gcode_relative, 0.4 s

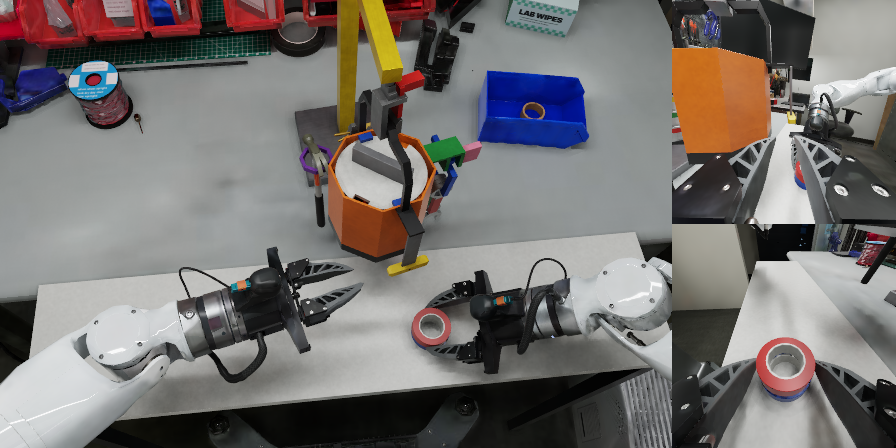R 332 -115 28, 9 81 -58, 99 -11 0, 58. L 369 5 161, 27 -96 -4, -96 -27 8, 21. Camera 94 51 899, 44 -4 -90, -8 -100 0

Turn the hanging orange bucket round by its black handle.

T1 G91 G1 X0.0 Y0.0 Z0.0 A0.0 B0.0 C0.0 S17.9
T2 G91 G1 X-3.4 Y-8.7 Z-3.6
